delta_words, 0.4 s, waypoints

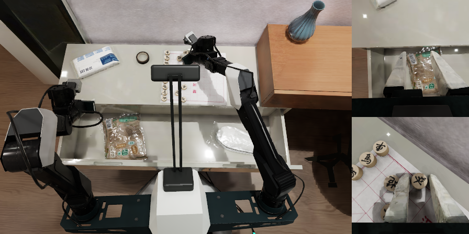R 36 934 646, -51 59 63, 78 0 62, 34. L -357 816 345, 1 76 64, 100 1 -3, 40. Camera 1230, -1 95 32, 100 1 0

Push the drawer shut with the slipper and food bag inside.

R up 25 near 5 cw 1 close 34 L away 1 tipaway 0 open 1
